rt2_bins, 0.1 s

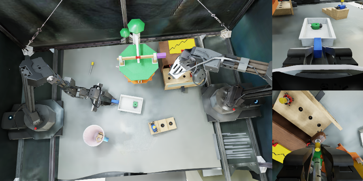R 167 -215 155, 15 15 -98, -71 71 0, 11. L 63 101 15, -27 -91 -32, -96 28 1, 16. Camera -184 -12 1019, 28 -1 -96, -9 -100 -1

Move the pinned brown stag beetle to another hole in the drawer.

0 128 128 127 128 128 128 255 128 128 128 128 128 128 255
